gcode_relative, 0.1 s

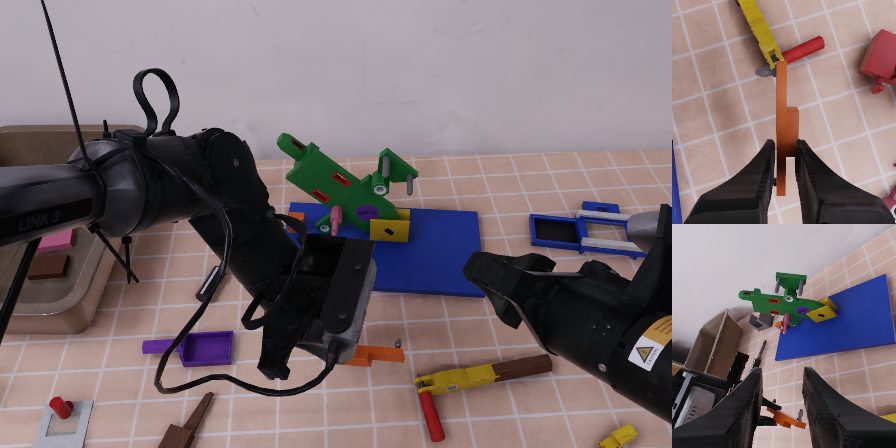R 293 -102 182, 78 49 -40, 10 -73 -68, 26. L 295 30 72, -12 -41 -90, -96 27 0, 15. Camera 14 18 543, 68 2 -73, -1 -100 -3

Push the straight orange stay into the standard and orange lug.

T2 G91 G1 X1.4 Y-13.6 Z10.9 A-4.7 B2.0 C4.4 S0.0
